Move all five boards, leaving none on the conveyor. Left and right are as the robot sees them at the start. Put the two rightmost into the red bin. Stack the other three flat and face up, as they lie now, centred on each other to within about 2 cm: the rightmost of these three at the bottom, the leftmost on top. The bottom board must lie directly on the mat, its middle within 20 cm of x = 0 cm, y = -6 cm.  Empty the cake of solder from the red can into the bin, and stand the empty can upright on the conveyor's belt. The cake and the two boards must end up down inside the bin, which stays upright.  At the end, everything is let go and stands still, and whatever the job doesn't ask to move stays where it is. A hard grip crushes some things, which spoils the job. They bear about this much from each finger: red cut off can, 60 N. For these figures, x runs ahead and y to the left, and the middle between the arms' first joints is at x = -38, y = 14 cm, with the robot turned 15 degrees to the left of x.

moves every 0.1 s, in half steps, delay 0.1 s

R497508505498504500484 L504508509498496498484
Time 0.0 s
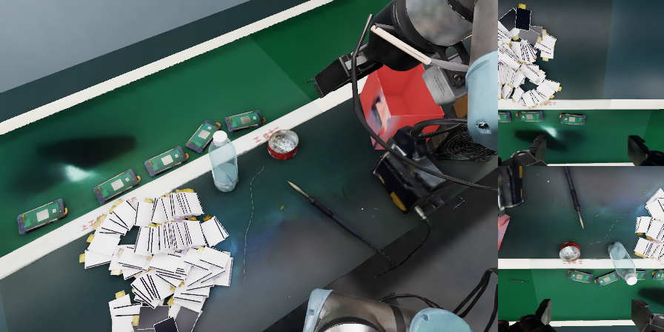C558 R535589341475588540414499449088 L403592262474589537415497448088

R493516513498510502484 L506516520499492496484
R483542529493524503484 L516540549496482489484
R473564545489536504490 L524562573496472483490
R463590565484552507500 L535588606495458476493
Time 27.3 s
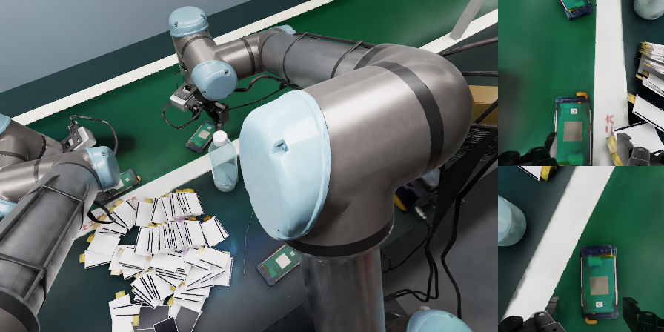C558 R471677392501600500416501555072 L412678348527595517555499416067

R480506499 L480506506
R490504500 L489504504
R494504499 L495502503
R496504499 L498502502
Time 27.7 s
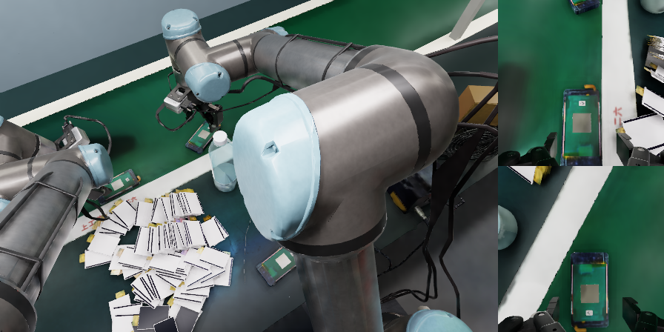C558 R468678392501600500415501552072 L408679349527595517555499416067

R496502499
hold
hold
hold
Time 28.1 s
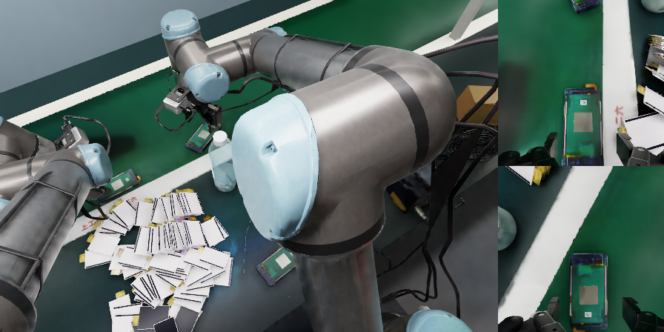C558 R467678392501600499415501552072 L408679349527595517555499416067

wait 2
R502508500 L503506503
R502514500 L505512505
R502534500 L510530510
R502554498 L515546516
R502566498 L519556517
R502570498 L519562517
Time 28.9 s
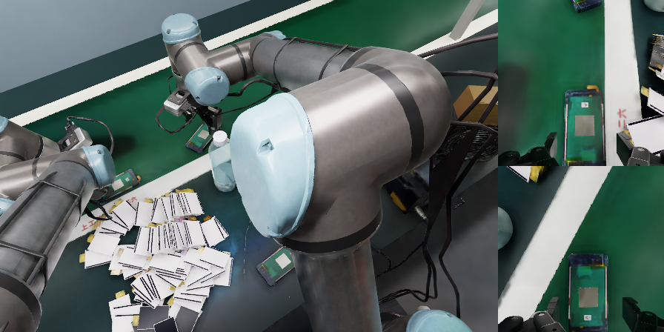C558 R467681392500600499415501552072 L409682351527595517555500416067

R502564498 L518556512
R502554498 L514550509
R502542498 L511538507
R502530498 L507528504
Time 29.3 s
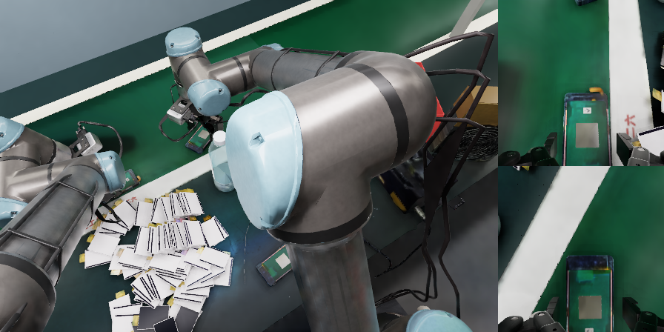C558 R467689392500600499415501552072 L411688352527595517555500416067

R502520498 L504518501
R502512500 L502512500
R502508500 L502506500
R502506500 L500504500
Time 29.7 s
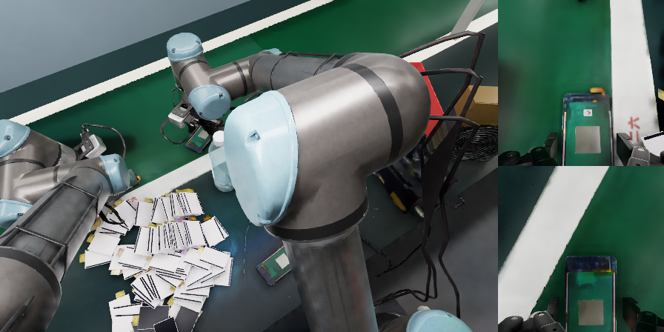C558 R467691392500600499415501552072 L412690353527595517555500416067

hold
hold
hold
hold
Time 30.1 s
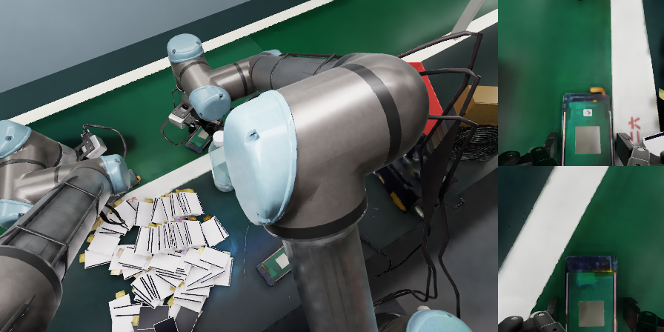C558 R468692392501600499415501552072 L412691353527595517555499416067

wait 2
R500498500502500500460 L500498500500500500460
R500498500502500500460 L500498500500500500460
R498498500502500500460 L500498500500500500460
hold
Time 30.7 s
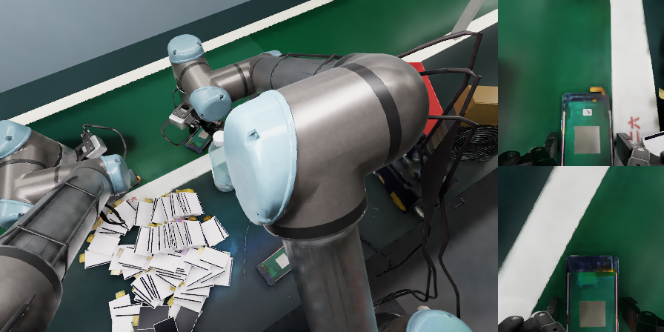C558 R468692392501600499415501552064 L412691353527595517555499416062

R498496500500500500460 L500498500500500500460
R498496500500500500460 L500498500500500500460
R498496500500500500460 L500498500500500500460
L500498502500500500460
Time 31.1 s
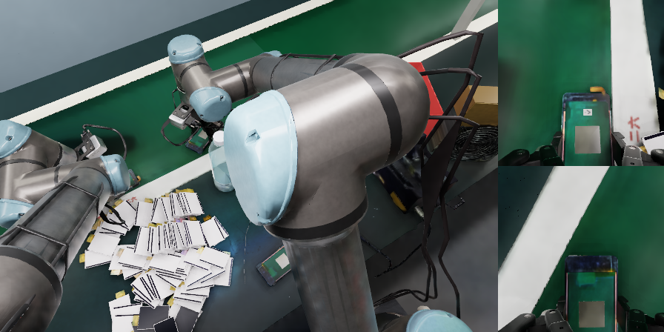C558 R468692392501600500415501552056 L412691353527595517555499416056

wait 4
R500488500 L500492498
R502476500 L500480498
R514440501 L502448498
R528406502500502500490 L502418498
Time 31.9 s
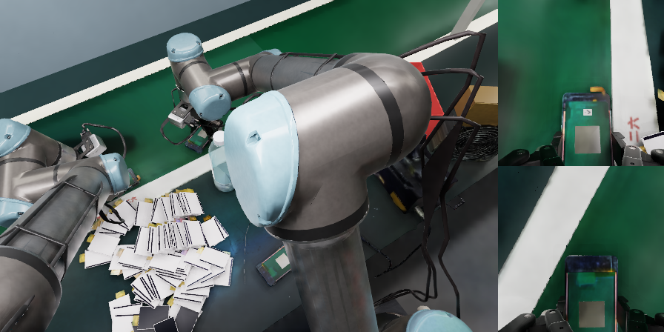C558 R467690392501600500415501552056 L412690353527595517555499416056

R574394507500514500490 L520390484
R616392512500524500490 L539372472
R657406515500532500490 L571388448
R683422515500538500490 L599412426
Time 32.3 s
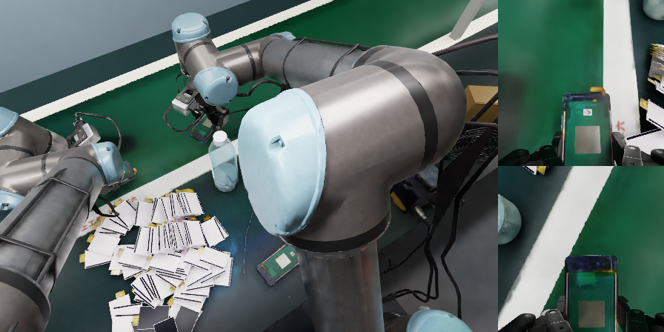C558 R475678393500600500417500556056 L414678352527595517555499416056

R699432516500542500490 L619446410
R706438516500544500490 L631472400
R709442517498544500490 L638490396500498500490
R711444517498546500490 L641500392
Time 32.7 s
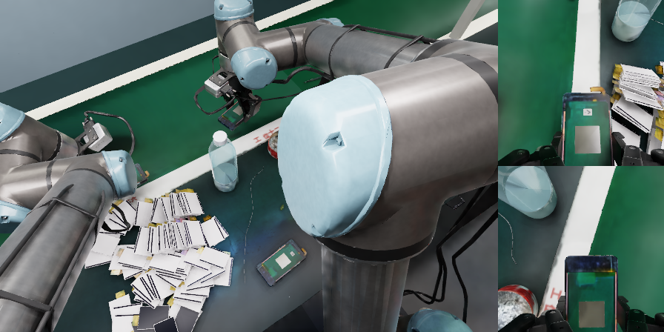C558 R497669395500600500428500569056 L427669342527595517555499416056

R711444517498546500490 L644506391
R711444517500546500490 L644508389
R711446517500544500490 L644508389
R711446517500544500490 L644508389500498500490
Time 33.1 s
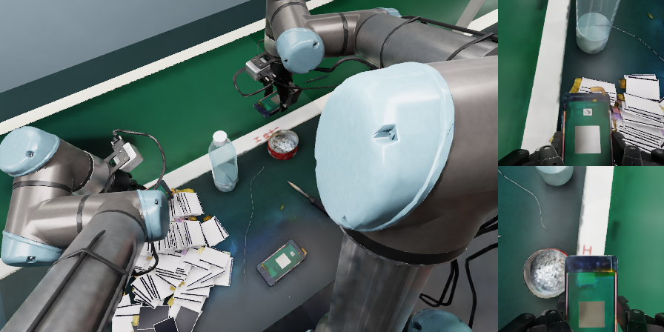C558 R523662398500600500442500581056 L444669329527595517555499417056

R714448516500544500490 L644508389
R714450516500544500490 L644510391
R714456516500546500490 L644510391
R716460516500546502490 L644510391500498500490
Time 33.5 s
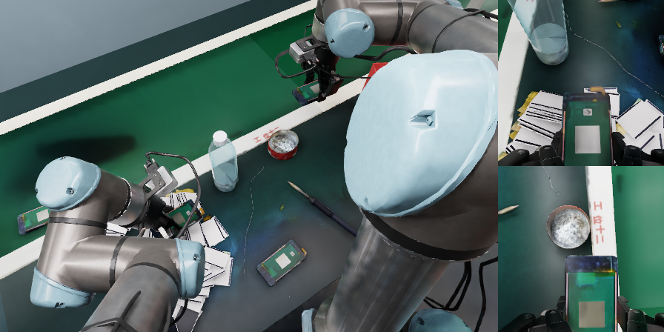C558 R548655401500600500458500591056 L462670317527595518556499417056

R717464518500546502490 L644510389
R717468518500544502490 L644508389
R715474520500544500490 L642508391
R713480519500544500490 L639508392500498500490
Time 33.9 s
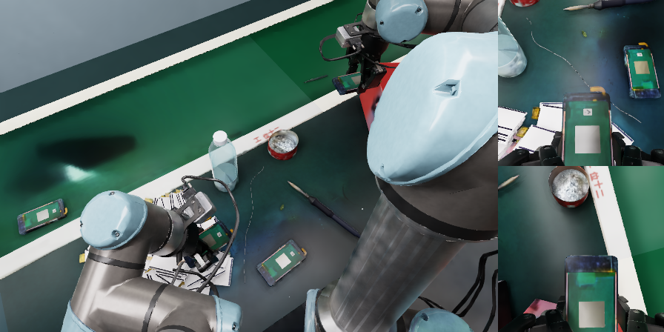C558 R574650403500600500476500597056 L480671304527595518557500418056

R693490517498540500490 L624508403
R673496515498536500490 L612508413
R635500510498528500490 L585506431
R603502509500520502490 L565506449
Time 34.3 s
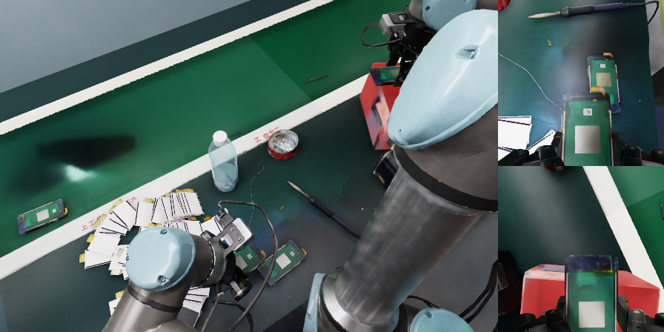C558 R597648405500600500492500600056 L495671292527595518557500418056

R565504504500512502490 L540504466
R538504503500508502490 L523504481
R520506501 L511504488
R510506500 L506504493
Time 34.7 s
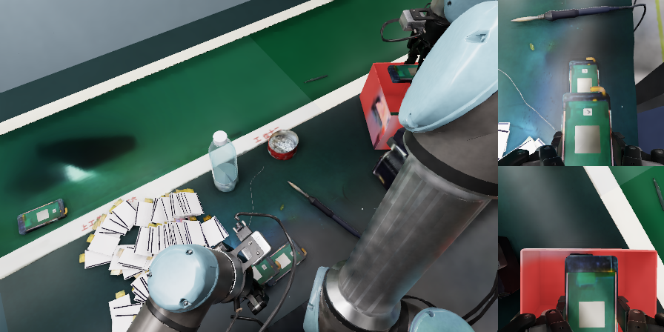C558 R607648406500600500499500600056 L501672287527595518557500418056

R506506499 L501502496
R502506500 L501502496
R502504500
hold
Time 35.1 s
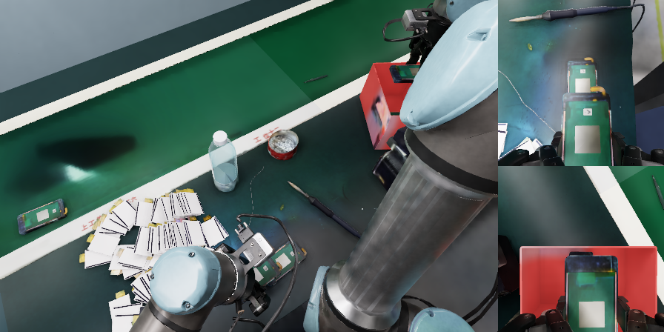C558 R608648406500600500500500600056 L502672287527595518557500418056

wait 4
R498506498 L506502508
R498514498 L514504511
R499540496 L533510526
R497566493496500499490 L552514541
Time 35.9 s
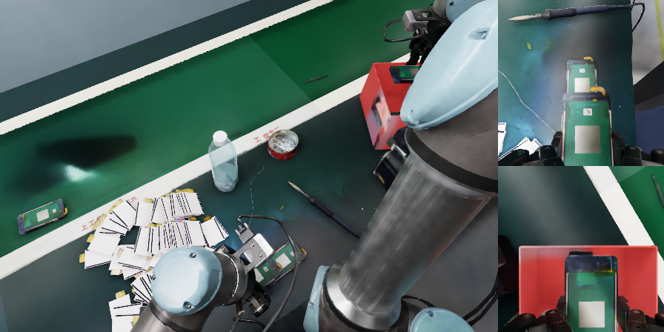C558 R608649406499600500500500600056 L502672287526595518557500418056

R497600493492500500490 L572520555
R497626493488500499490 L587524567
R497646495486500499490 L587538567
R497658495484500500490 L582552564
